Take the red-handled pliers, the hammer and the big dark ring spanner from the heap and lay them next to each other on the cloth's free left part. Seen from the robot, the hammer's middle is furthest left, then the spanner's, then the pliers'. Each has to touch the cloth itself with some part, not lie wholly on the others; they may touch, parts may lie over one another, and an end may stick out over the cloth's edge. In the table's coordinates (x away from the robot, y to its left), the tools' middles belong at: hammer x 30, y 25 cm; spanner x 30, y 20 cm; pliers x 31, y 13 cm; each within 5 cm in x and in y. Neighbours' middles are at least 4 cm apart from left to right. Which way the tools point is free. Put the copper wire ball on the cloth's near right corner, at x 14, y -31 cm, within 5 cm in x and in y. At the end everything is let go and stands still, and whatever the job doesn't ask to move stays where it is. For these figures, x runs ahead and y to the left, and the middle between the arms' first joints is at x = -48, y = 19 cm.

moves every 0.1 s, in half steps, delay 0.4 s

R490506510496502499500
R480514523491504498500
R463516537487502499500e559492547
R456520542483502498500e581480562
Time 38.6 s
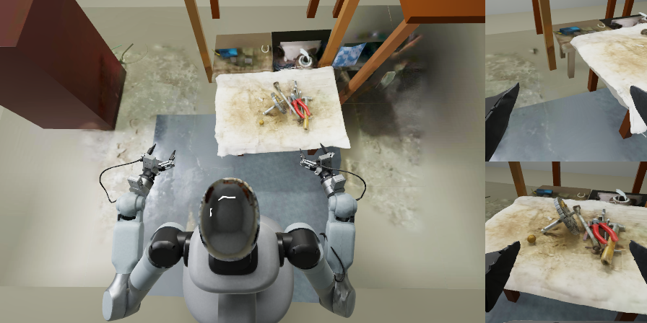C571 R572760357474525593596501527093e585771202 L412763360529527592595501470093e388761202

R452526543481502496500
R450522545483504498500
R452526545483502496500e608432602
R454528545482502494500e590438616
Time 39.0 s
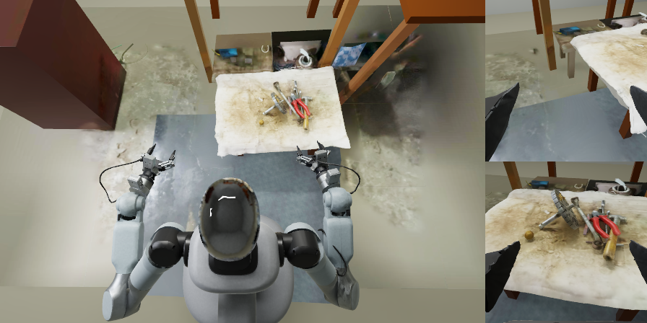C571 R569764363478533592597502523093e591771209 L412763360529527592595501470093e388761202

R459530546482504494500
R457526546483504496500
R457524548481504496500e532466630
R460524550483504496500e520466631
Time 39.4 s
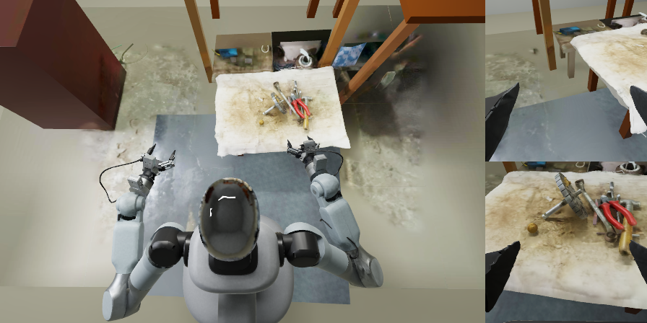C571 R560769372482545588598504519093e611761227 L412763360529527592595501470093e388761202

R462524551483504496500
R461526549483506496500
R460522550483506498500e478490615
R457524548483504498500e473484610
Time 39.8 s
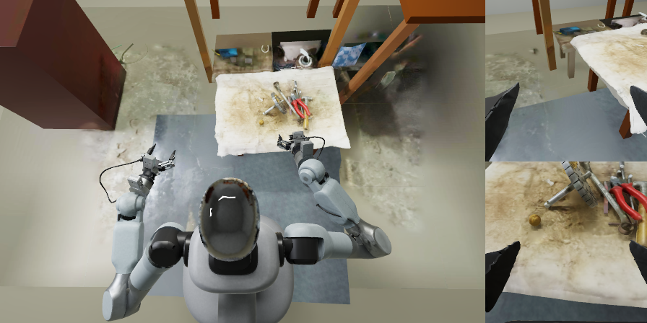C571 R551775380486557581599504514093e618756252 L412763360529527592595501470093e388761202

R462524551483506496500
R460526552483506496500
R458524550483506498500e455484594
R461524549481506498500e454476590
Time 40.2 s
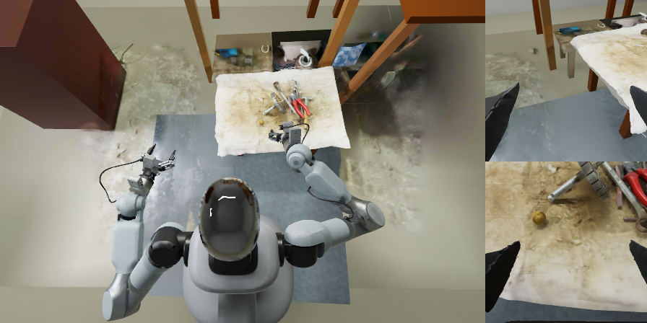C571 R543781389490567573599504510093e615754275 L412763360529527592595501470093e388761202

R464524551481506496500
R467524548483506496500
R476516532489504498500e474470549
R485512524494504499500e488462537
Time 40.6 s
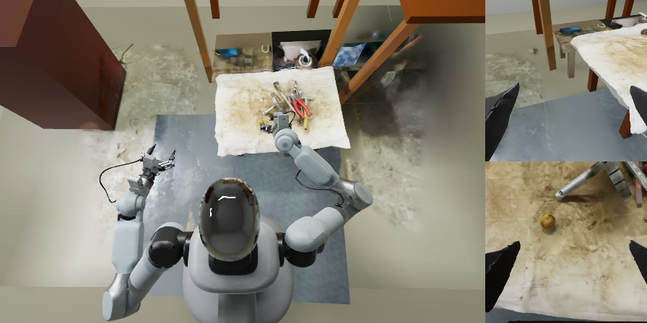C571 R535786398494577564600503505093e607752294 L412763360529527592595501470093e388761202

R489512523493504497500
R485514524491502498500
R484510520491502498500e483466534
R489508517494502499500e494456530
